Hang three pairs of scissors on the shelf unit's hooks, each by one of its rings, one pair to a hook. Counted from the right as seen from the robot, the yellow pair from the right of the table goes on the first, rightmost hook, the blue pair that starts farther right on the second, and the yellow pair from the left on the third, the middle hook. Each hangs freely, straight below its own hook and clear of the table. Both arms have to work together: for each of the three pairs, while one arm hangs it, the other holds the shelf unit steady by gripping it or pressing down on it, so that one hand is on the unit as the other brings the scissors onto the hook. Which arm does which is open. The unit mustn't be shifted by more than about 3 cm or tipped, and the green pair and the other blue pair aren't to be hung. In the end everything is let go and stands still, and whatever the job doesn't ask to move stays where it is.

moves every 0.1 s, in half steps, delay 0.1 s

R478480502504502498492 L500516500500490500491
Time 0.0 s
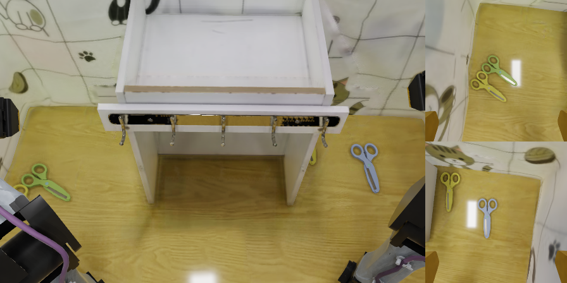C558 R599652370493589545599503510093 L402653355498589546600498508093

R456460503508504499492 L500534498500480502491
R448450502512506499500 L500538496500476502495
R436430499516508497491 L502528496506472506488
R432418493520510495491 L500520498509470511488
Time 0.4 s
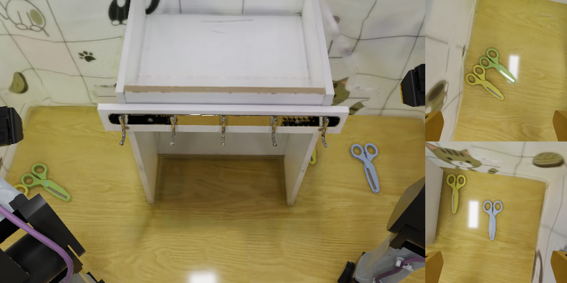C558 R594651371493589545599503511084 L402661354498591542599495516082

R426412491522512496495 L500528496509466511494
R445434486516512499500 L496516500509474511500
R451436484516514501490 L492518501509472511488
R449438484516514501490 L490524501511470511488
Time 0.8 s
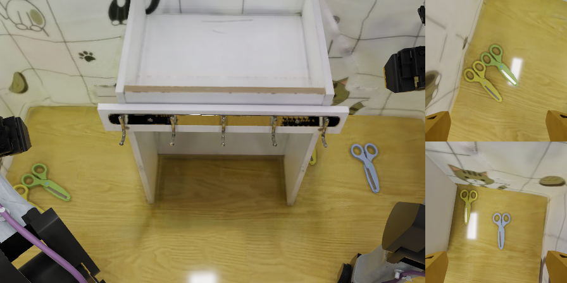C558 R584640372496584554600499510075 L403668353491591541596497529071

R435430483518514501495 L496536498509466511494
R447438480516512501500 L496520500509474511500
R452434474518514501491 L490516501511472513489
R452436472518516501491 L488522501513470513488
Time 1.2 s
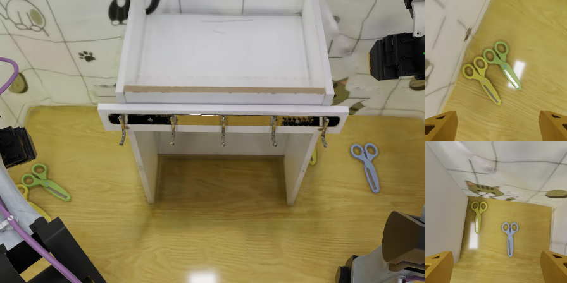C558 R574632373497579561600498507064 L403676353483590540591498542057

R438432473520514501495 L490536495511466511493
R456444475518514503500 L490520499511472511500
R460446473518516503500 L486518503511472511493
R456448475520518503500 L486522501513470513493
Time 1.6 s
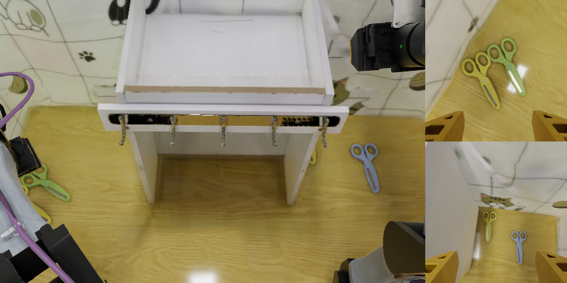C558 R564625372497574567600498506060 L403684351477590538585499553047

R438440475522514504500 L490536497511466513500
R460450477520514503500 L490520497511472511500
R465458481518520503500 L484520499513470513500
R459472485516520503500 L480526499515466513500
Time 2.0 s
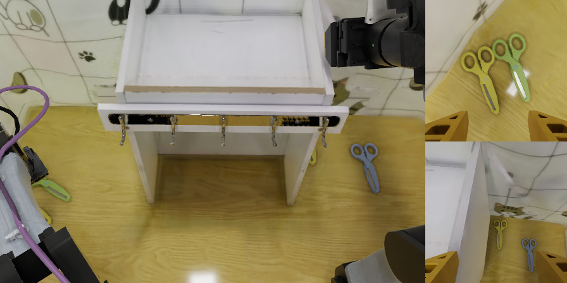C558 R553619370497569573600498506060 L403692350471589535577500564044

R443470486518516503500 L484538495513464513500
R459494491510518505500 L484546493513462513500
R482510499502520504500 L480540497513462513500
R494524504496520502500 L478536496513464513500
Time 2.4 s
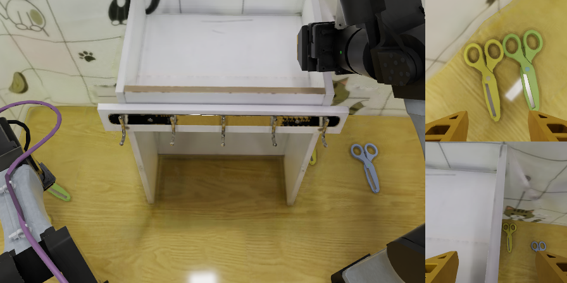C558 R542618367497566575600499505060 L404703347465589530566501575044

R498524504496514502500 L478514502513474513500
R500528502492510499500 L482514505507482511500
R504530502490508499500 L484516505502486506500
R506526500490508501500 L488522501498490504500
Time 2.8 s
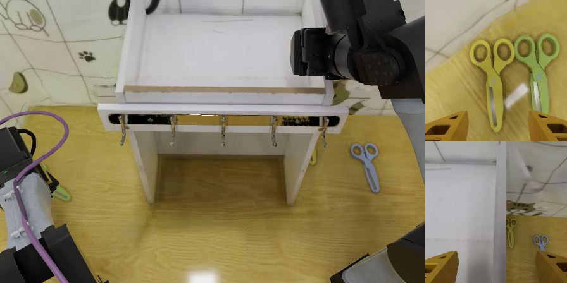C558 R541622367499569572600499502060 L402706347459586530559500581044

R506528500490506501500 L492526497496492502500
R504528498490506501500 L494520496496494502500
R502528498490504501500 L494518498496494502500
R502524496490504503500 L494518498496494502500
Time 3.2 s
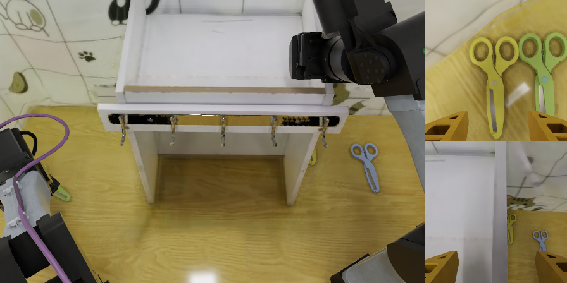C558 R541625368501572570600498501060 L401710347460588527557501582044

R502522496490504503500 L494520496494494502500
R504520496492504503500 L496516496496494504500
R502516494492502501500 L496510496496496504500
R502512494494502502500 L496506496
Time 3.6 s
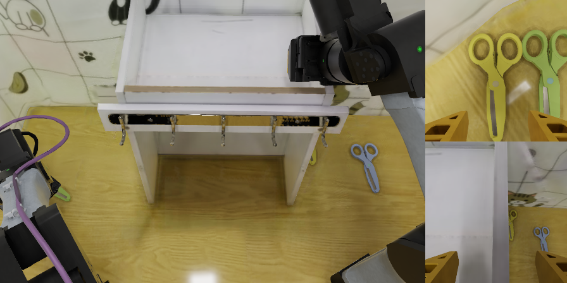C558 R541628368501574567600499500060 L401712347460588525556502583044

R502506494 L496504496
R504506494 L496502496
R504506494 L496502496
R504506494 L496502496
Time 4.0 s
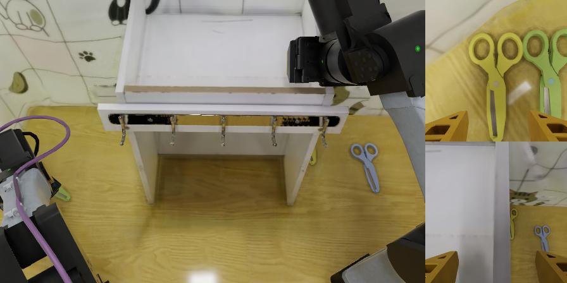C558 R541628368500574567600499500060 L401712347460588524555503583044

R504506494 L498502496
R502504496
R502502496
hold
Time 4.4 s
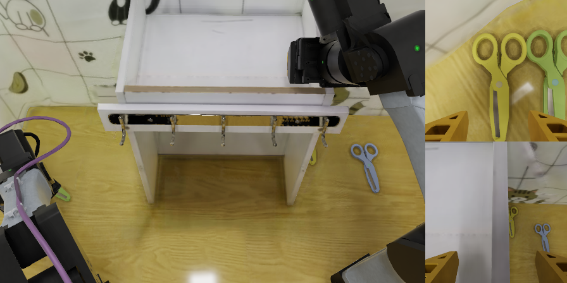C558 R541629367501575566600500499060 L401713346458588523555504584044

hold
hold
hold
L500522502492500493500
L500546502485502489500
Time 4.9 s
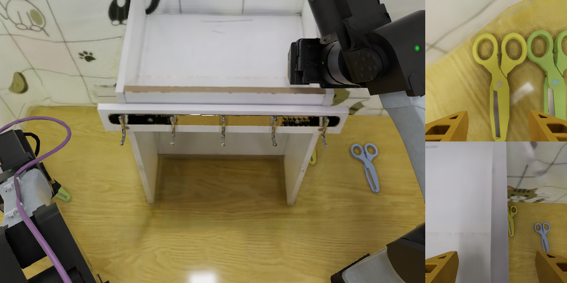C558 R542629367501576565600500499060 L401713346459588522555504584044

L500554502481502487500
L497542508485502489500
L493520516492500493500
L491508519496500496500
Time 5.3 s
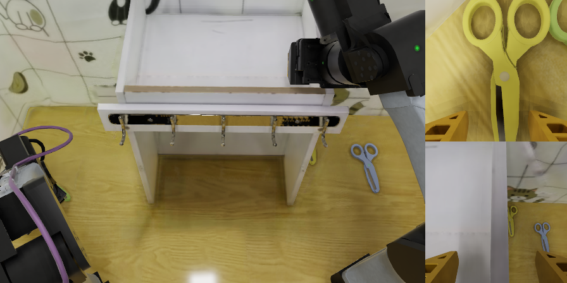C558 R542629367501576565600500499060 L402724345466593511555511583044

L493506516
L497508510
L500508504498502496490
L500508504498500496490
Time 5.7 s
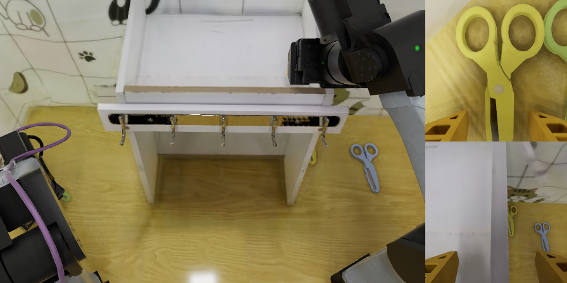C558 R542629367501576565600500499060 L401724346465593511555510583042

L500506502496500496494
L500506498
L500506498
L500506496
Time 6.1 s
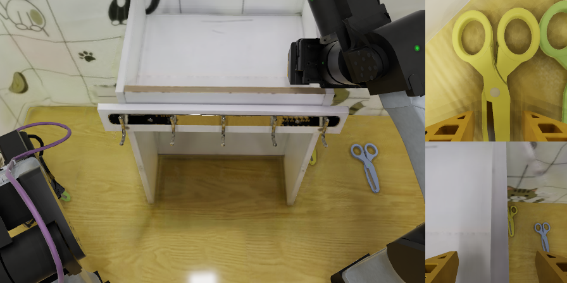C558 R542629367501576565600500499060 L401724347465593512555510583034

L502506496496500496467
L504506496496500496467
L504506494496500498482
L504504494496502496482
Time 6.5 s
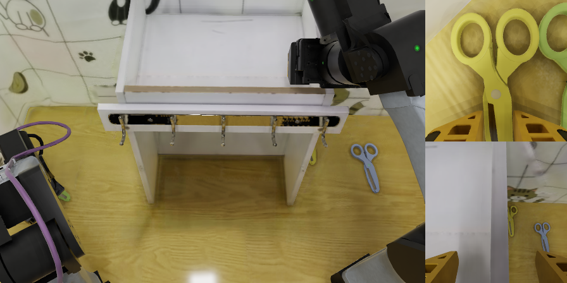C558 R542629367501576565600500499060 L400724348465593512555510583020

L504504494496500496482
L504472494508500503490
L504440496519500509490
L504406496531502518490
L502378500540502525490
L500408502533502518490
L502450498517500509490
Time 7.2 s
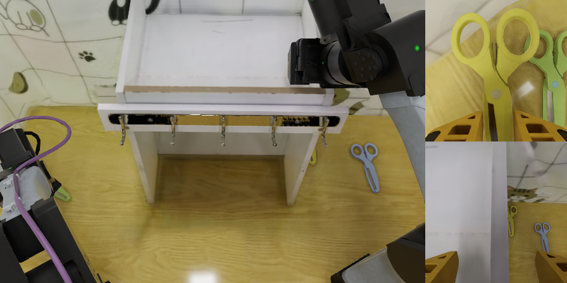C558 R542629367501576565600500499060 L400711348457587525555503584020

L504488494
L507496492
L504494494
L504494496
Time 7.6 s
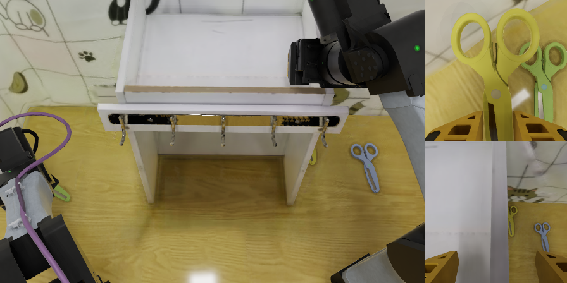C558 R542629367501576565600500499060 L400708348456585528555501584020

L502492498
L500488500
L500488502
L500494502
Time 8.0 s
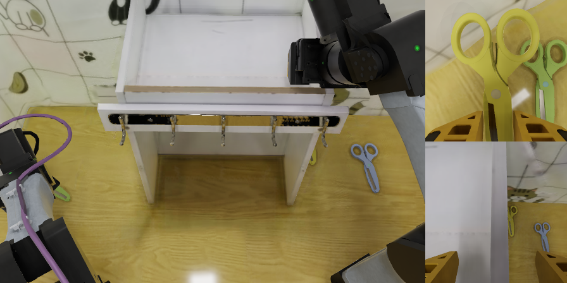C558 R542629367501576565600500499060 L401708347455585528555501584020

hold
hold
hold
L528490496504504500490
R502498500 L557482490508508501490
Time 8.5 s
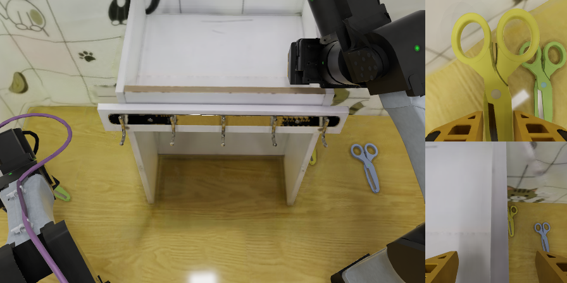C558 R542629367501576565600500499060 L401708347455585529555500584020

L565478487510508503490
R502498500500500500487 L571476485510508503490
R500498500500500500487 L572480479508506503490
R500498500500500500493 L576480474508506503490
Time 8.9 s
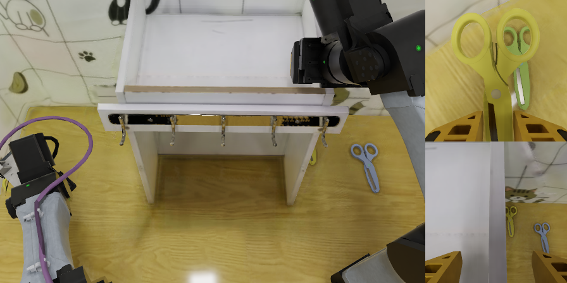C558 R542629367501575566600500499047 L414703346458581540562494578020

L550486476
R500502500498500500488 L546486471504500502490
R500502500498500500488 L552488470504502504490
R502502500498500500494 L569482465508506505490
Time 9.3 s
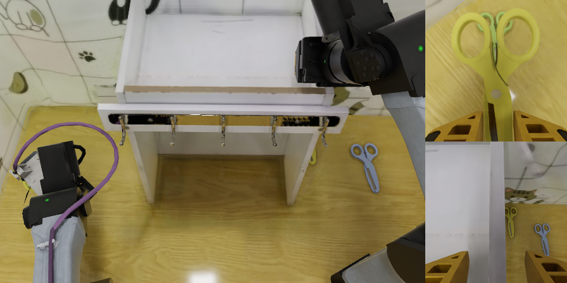C558 R542628367501575566600500499039 L423700344460579546567490574020

L544484471506502504490
R500504500498500500489 L538484469506498504490
R498502500498498500489 L541486465508500505490
R498502500498498500493 L551482468510506505490
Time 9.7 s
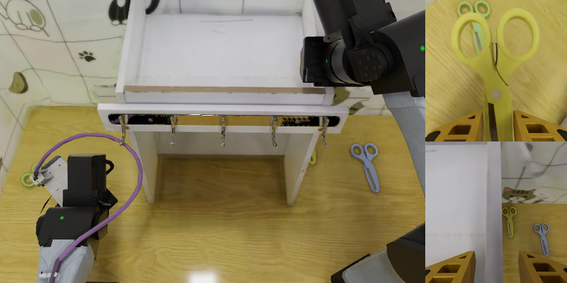C558 R542628367501575566600500498026 L437696341466576555574486565019

R498502502500500500488 L551472468514506503490
R498502502500500498488 L547472465514506503490
R500502502500500498494 L532472474514502503490
R502502502500500498485 L530460480518502501490
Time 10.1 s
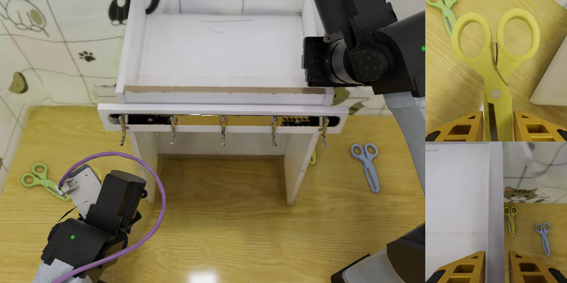C558 R542628367500575566600501499014 L450694336477573564583480552019

R502502502500500498485 L533446484524502502490
R502502502500500498488 L529446492522502502490
R502502502500500498488 L532442494524502500490
R502502502500500498488 L530442496526500502490
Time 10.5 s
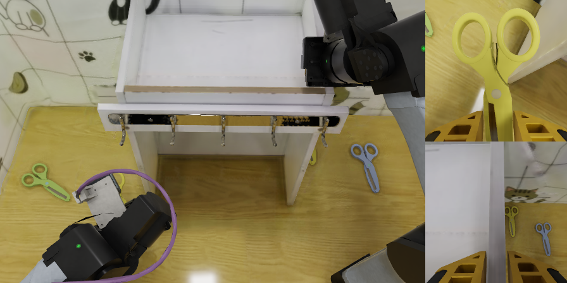C558 R542628367500575566600501499013 L457690333485569571587474543019

L536446495524506504490
L540442497526506502490
L542436497530504502490
L548434496532508502490
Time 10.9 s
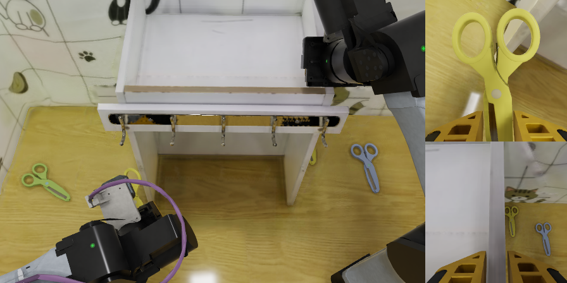C558 R542628367500575566600501499013 L468684330496563578590469531019

L555430494534508502490
L552428496536508501490
L557422494538510499490
L536436501532504500490
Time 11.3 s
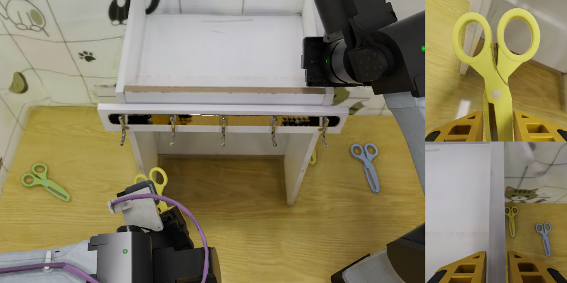C558 R542628367500575566600501499013 L480678327505555583592465517019

L538434499532504500490
L544428497534506502490
L559418490536512503490
L544432495532510502490
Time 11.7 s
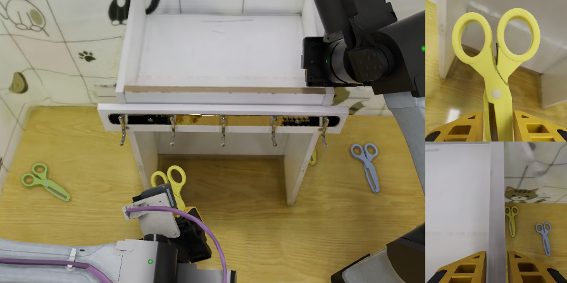C558 R542628367500575566600501499013 L488671324510547588592462509019

L538430499532506502490
L534426502532504504490
L542422501532506506490
L536430501530506506490
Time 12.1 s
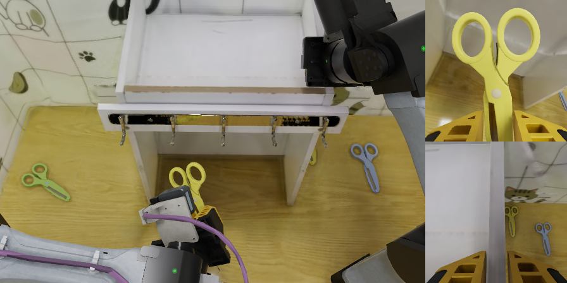C558 R542628367500575566600501499013 L495665323513540591592460504019

L528440502528506506490
L522446508527502510490
L521454512525498512490
L519458513523498514490
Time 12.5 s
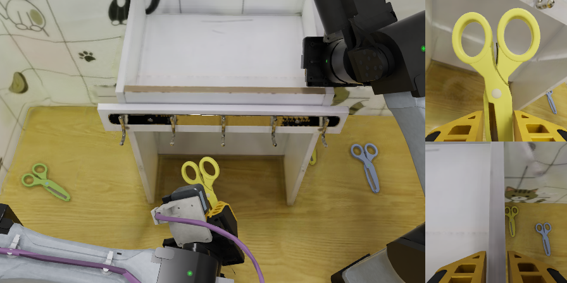C558 R542628367500575566600501499013 L499660322515535592591459501019

L515460515521496514490
L513460517521496514490
L513462517521496516490
L513464515521498516490
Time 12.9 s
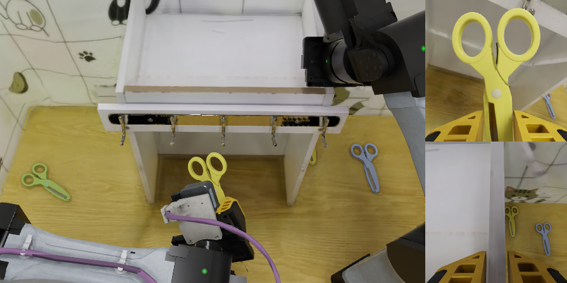C558 R542628367500575566600501499013 L502658323512532594592460502019

L509468513519498515490
L505470510519500515490
L503472508517500513490
L501474508517500513490
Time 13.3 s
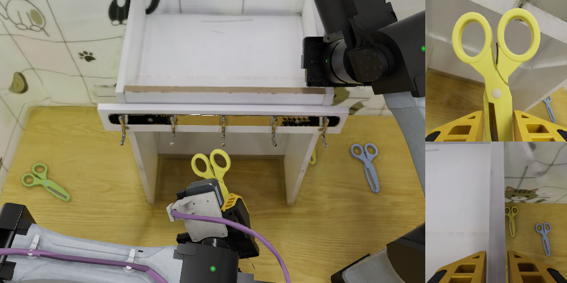C558 R542628367500575566600501499013 L503657324511531594592461502019

L501474508517500513490
L501474508517500513490
L502478506513500511490
L500484504509500509490
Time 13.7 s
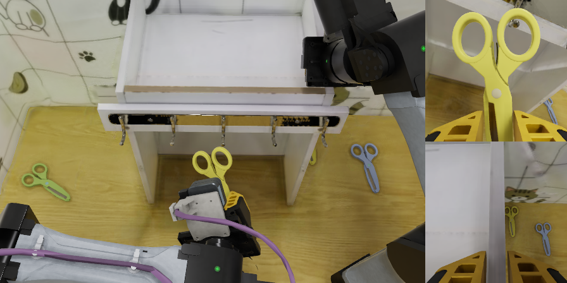C558 R542628367500575566600501499013 L503656325510528595593464501019

L500490502506500504490
L500496502
hold
hold
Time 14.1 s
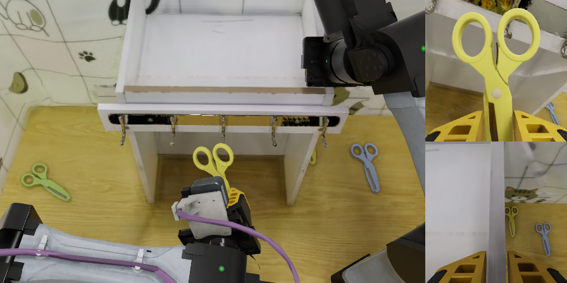C558 R542628367500575566600501499013 L503654325509524596594467499019

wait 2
L501508512500494504490
L500516526499486508490
L503520534499480510490
L508520533499482508490
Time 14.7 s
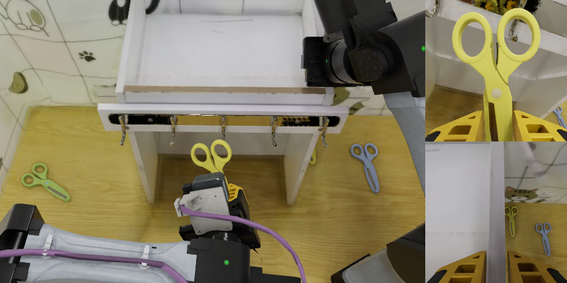C558 R542628367500575566600501499013 L502655328503524597596471504019

L509512519500488504490
L505508512498492500490
L505506510498494498490
L501508514498492500490
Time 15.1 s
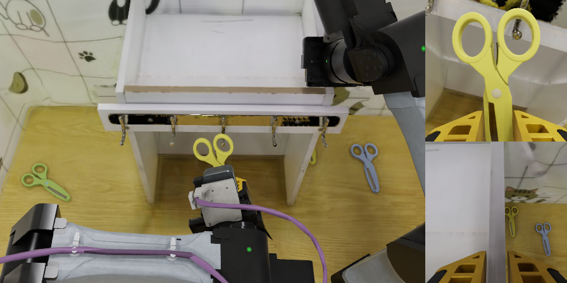C558 R542628367500575566600501499013 L503657332495524597596476511019

L503510514498492500490
L505512508498494502490
L504514502
L500516496500500502490
